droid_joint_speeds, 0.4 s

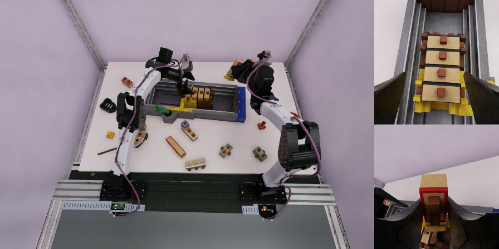R joints 8 95 62 28 -7 30, 505 -195 248, 96 26 -7, 19 -84 -51, 31. L joints -18 141 131 -43 64 52, 497 4 135, -2 -93 -38, -100 3 -2, 87. Camera -168 6 935, 48 2 -88, 2 -100 -2

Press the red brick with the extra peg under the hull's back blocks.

[0.00, 0.00, -0.01, 0.01, -0.01, 0.00, 1.00, 0.00, 0.11, 0.20, -0.16, -0.01, 0.07, 0.00]
